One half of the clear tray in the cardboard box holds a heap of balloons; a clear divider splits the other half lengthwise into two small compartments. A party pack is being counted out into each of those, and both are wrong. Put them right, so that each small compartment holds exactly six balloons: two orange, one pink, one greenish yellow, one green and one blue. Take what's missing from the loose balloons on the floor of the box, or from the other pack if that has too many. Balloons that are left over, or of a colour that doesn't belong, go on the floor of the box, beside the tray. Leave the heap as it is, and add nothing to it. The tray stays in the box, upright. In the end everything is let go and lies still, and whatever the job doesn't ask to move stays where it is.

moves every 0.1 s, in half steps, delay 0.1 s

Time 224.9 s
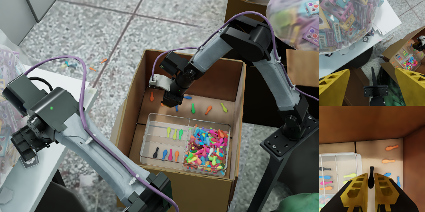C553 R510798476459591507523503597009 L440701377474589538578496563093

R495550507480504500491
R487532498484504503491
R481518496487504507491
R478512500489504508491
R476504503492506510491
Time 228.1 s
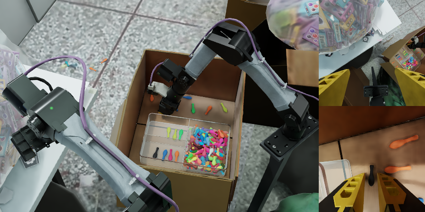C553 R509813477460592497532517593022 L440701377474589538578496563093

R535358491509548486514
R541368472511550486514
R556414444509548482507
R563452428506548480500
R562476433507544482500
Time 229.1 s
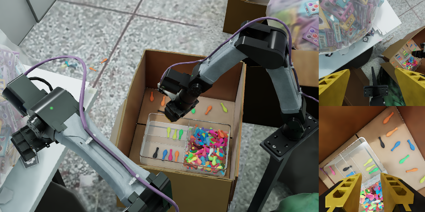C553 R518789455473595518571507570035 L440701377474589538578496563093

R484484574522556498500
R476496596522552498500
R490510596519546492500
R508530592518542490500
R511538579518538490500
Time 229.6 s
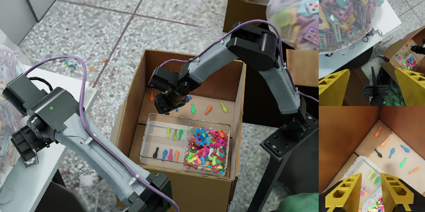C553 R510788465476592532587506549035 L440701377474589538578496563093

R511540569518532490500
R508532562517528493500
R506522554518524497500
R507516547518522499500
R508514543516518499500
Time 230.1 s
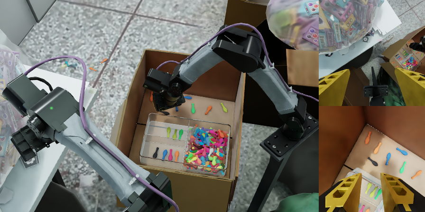C553 R510797473485591538594501535035 L440701377474589538578496563093

R506512540516516499500
R504508540514516499500
R504506540514516499500
R505508538514514499500
R507508537516514499500
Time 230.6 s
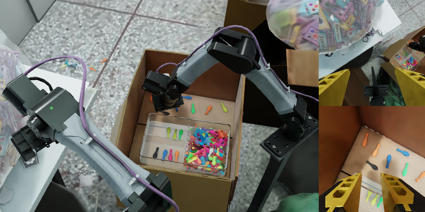C553 R510800476487590541596501529035 L440701377474589538578496563093

R508506533514512497500
R508500531514510497500
R508494529512508498500
R510494529512508498500
R509494527512506498500
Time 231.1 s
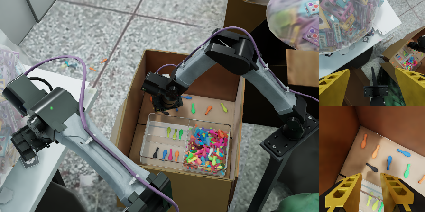C553 R509802477487590542596501527035 L440701377474589538578496563093

R509494527512506498500
R509494523511506496500
R507498515507504496500
R505500507
R506502501
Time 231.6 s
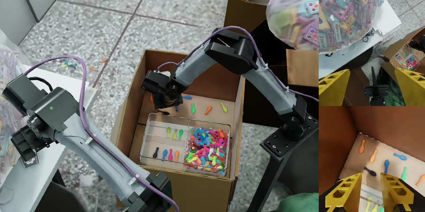C553 R510801480489587548597499524035 L440701377474589538578496563093

R504502499
R504502497
R504504497
R504502497
R504502497
R504502497
R504502497
R504502497
R504502497
R504502497
R504502497
R504502497
R504502497
hold
R498520513504500501500
R497536525509502502500
R497536527509502502500
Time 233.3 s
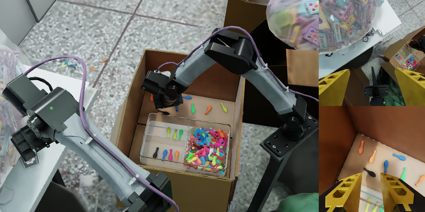C553 R511802481490587548597498523035 L440701377474589538578496563093

R490530533511502504500
R476514533514500508500
R470508534516498509500
R468506535516498509500
R472502532514498509500
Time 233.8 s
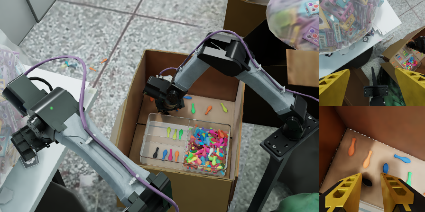C553 R513811484493586550598496521035 L440701377474589538578496563093

R471500530514498509500
R473498530514498508500
R473498528514498508500
R473498528512498508500
R476494523512498508500
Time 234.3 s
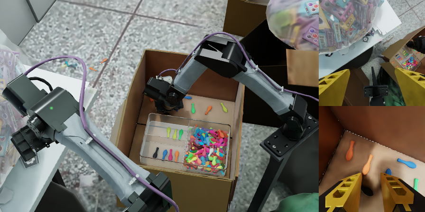C553 R512814487492585553598497520035 L440701377474589538578496563093

R476490521509498506500
R477488517509498506500
R476488515509496504500
R480488514509496504500
R480490514509496504500
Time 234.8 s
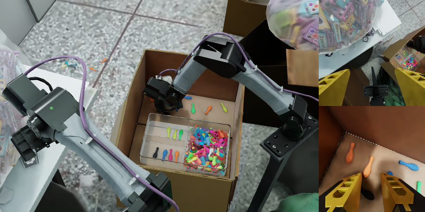C553 R511814488491584554598497520035 L440701377474589538578496563093

R482490512507498505500
R487492509505498503500
R493496504
hold
hold
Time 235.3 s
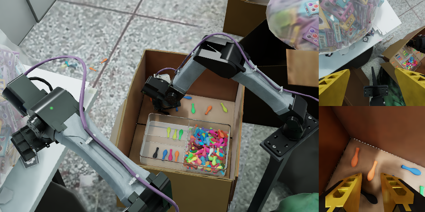C553 R509813490489582556598498521035 L440701377474589538578496563093

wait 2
R500508502
R499512506
R499512506
R502514508
R499514506
R497516507
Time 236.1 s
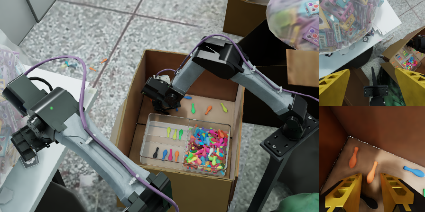C553 R509815490489582557598498521035 L440701377474589538578496563093

R501518504
R506518501
R512518498
R511518496
R513518495
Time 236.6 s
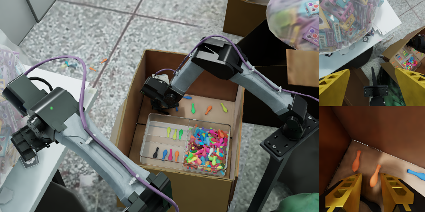C553 R507815492488581558598499521035 L440701377474589538578496563093

R513518495
R513518495
R513518495495500497464
R513516495495500497464
R515516493495500495486
R515516491493500495487
R515516491493500495487
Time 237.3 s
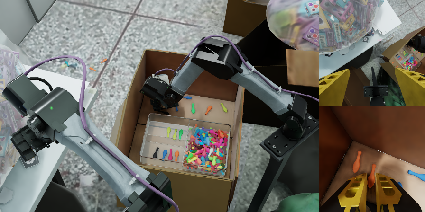C553 R507815492487580559598500521014 L440701377474589538578496563093

R515516491493500495490
R515516491493500495490
R515516491493500495490
R515516491493500495490
R515516493493500495490
R515516491493500495490
R515516491493500495490
R518494476490504500490
R521472459484508503490
R528438433475514509490
R527404411468520514490
R518380393467524521490
R497368380469524529490
R494400375473522528490
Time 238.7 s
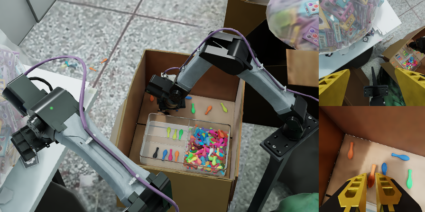C553 R512804480488586549599509509014 L440701377474589538578496563093

R504440377472522522490
R514470383472522516490
R495492401476520511490
R466496419482518510490
R449496439486514511490
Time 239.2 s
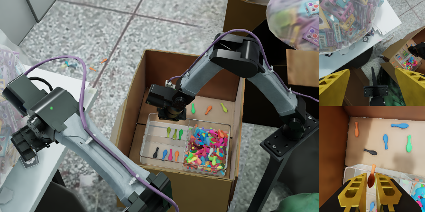C553 R512801463484590540598518499014 L440701377474589538578496563093

R460516461489510508490
R486534470490506502490
R497544474490502500490
R495550474490500500490
R495556474486498501490
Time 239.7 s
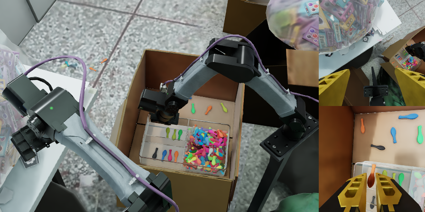C553 R506801461484589543598521494014 L440701377474589538578496563093

R497552474486498501490
R499554476484500503490
R499556476484500503490
R500558478484498503490
R500560478484498501490
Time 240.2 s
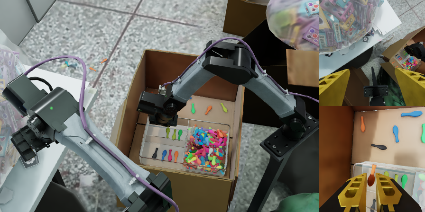C553 R505803461484589543598521494014 L440701377474589538578496563093

R502560477484498501490
R504552477484500501490
R508544476484498499490
R510538476484498499490
R507516484490500500490
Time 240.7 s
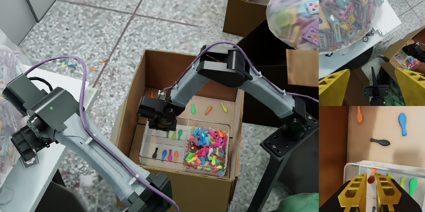C553 R506813459485591538598519494014 L440701377474589538578496563093

R494488489493500505490
R494488489495500505490
R494488491495500505490
R494488491495500505490
R494488491495500505490
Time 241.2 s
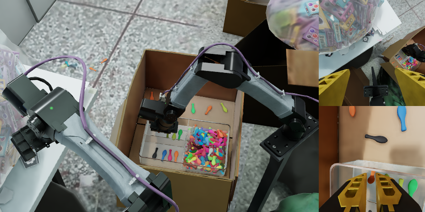C553 R506813459484591538598519494014 L440701377474589538578496563093

R494488491
R495488493
R496488499
R498488500
R499490504
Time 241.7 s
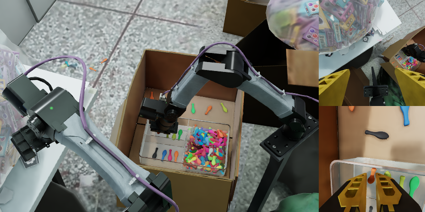C553 R505813458482592534597521493014 L440701377474589538578496563093

R501492504
R503496506
R503498506
R503498506
R501498506
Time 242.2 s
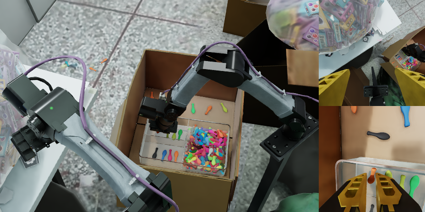C553 R505812458482592534597522493014 L440701377474589538578496563093

R501498504
hold
hold
hold
hold
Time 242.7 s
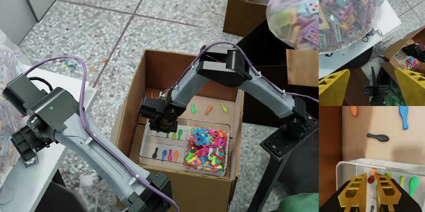C553 R505812459482592536597522493014 L440701377474589538578496563093

hold
R500500500500500498514
R500500500500500500513
R501470494490504502510
R504440487480508504500
R504404467466512505500
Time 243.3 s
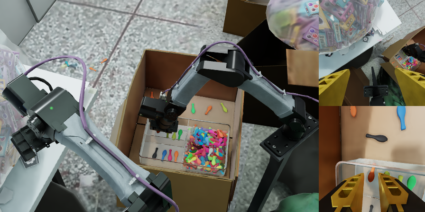C553 R505809458483592535597521491025 L440701377474589538578496563093

R510388447454516505500
R516428424451516499500
R518472407450516495500
R516506395452516493500
R514514414462510493500
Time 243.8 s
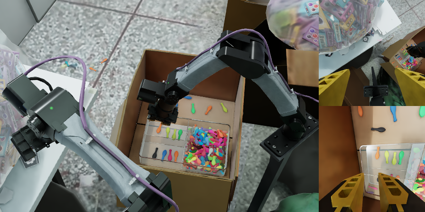C553 R505792448481597516595523477025 L440701377474589538578496563093

R500528416462510495500
R493544422463512497500
R487558421461514497500
R491580432460512496500
R494588446464510495500
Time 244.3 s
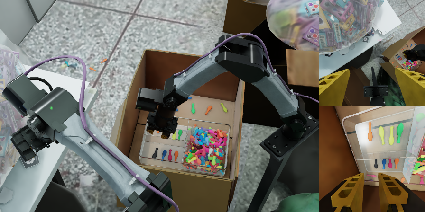C553 R504795437481598502593518468025 L440701377474589538578496563093

R491582463469508496500
R484566471473506499500
R481556475476506503500
R486544480480504502500
R493544483482504501500
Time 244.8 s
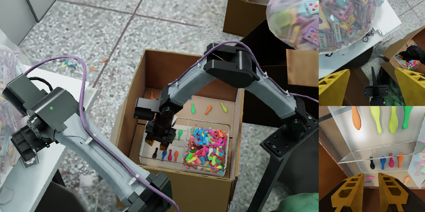C553 R503804432484598492592512463025 L440701377474589538578496563093

R495546485482504500500
R495550487482504500500
R496552489482504500500
R496550491483504497500
R496546493484504499500
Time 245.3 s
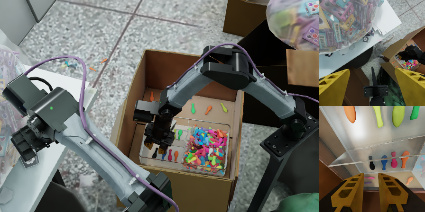C553 R502807430483598488591511461025 L440701377474589538578496563093

R496540493485504499500
R503536493487504498500
R503534493487502498500
R503534495487502498500
R503534495489502498500
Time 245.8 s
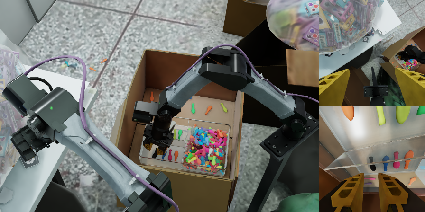C553 R501808430483597486591511460025 L440701377474589538578496563093

R503534495489502498500
R503530495491502498500
R503516495494500499500
R497504496
R494496499
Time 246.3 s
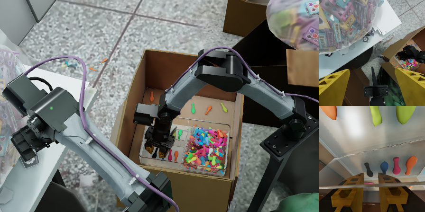C553 R502813429484597482591507459025 L440701377474589538578496563093

R496498501
hold
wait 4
R502508500
R500514500
R500522500
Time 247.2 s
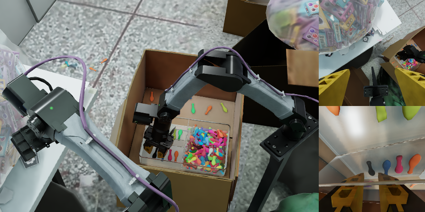C553 R501813429483597481591508459025 L440701377474589538578496563093

R500528500
R500520500
R504518499
R506518501
R506518499
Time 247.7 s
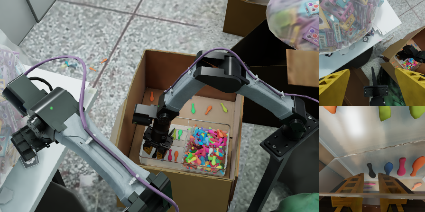C553 R501814429483597481591508459025 L440701377474589538578496563093

R506518499
R506518499
R508518498502500498474
R508518498502500498474
R508516500502500498487
R508514500502500498487
R508514500502500498487
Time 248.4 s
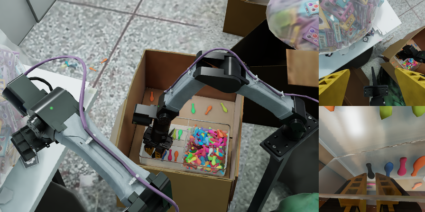C553 R501814429483596480591508459014 L440701377474589538578496563093

R508514500
R513484506
R519454513
R528408519
R534362526
R534358495504492497490
R533380459503486495490
R549422427504480487490
R567462407504476479490
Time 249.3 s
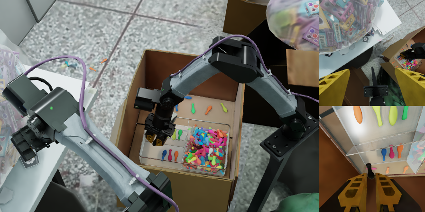C553 R502797430480596481591510459014 L440701377474589538578496563093

R568474401504476477490
R560470409506478480490
R543464437506484487490
R539488448506486489490
R534510455506484489490
